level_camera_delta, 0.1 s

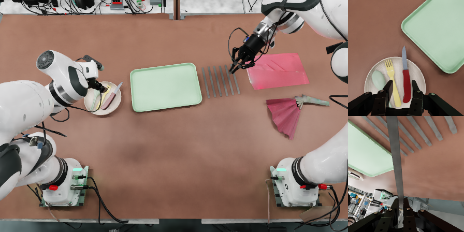R 267 835 548, -60 54 -59, 79 28 -54, 11. L -356 885 487, 18 95 24, 81 0 -59, 39. Camera 1028, -1 93 36, 100 1 0

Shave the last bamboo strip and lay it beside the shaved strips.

R527508497510488493489 L496498499500498501499
